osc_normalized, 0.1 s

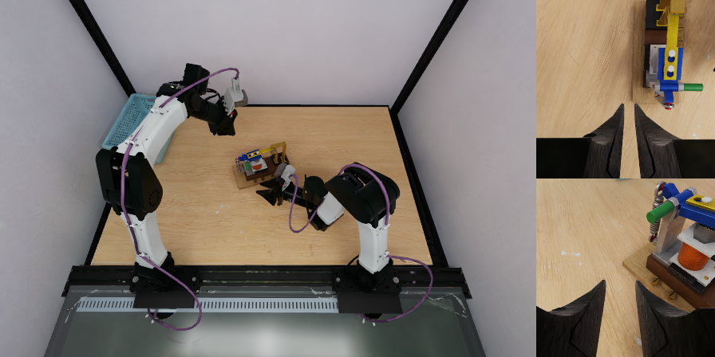R 288 19 84, 39 92 -3, 92 -39 -3, 30. L 435 112 209, 26 -67 -69, -94 -34 -3, 10. Camera -119 -3 849, 50 0 -86, 0 -100 0

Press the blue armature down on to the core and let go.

[0.000, -0.001, -0.002, 0.000, 0.000, 0.000, 0.32, -0.029, -0.121, -0.055, 0.062, 0.036, -0.026, 0.86]
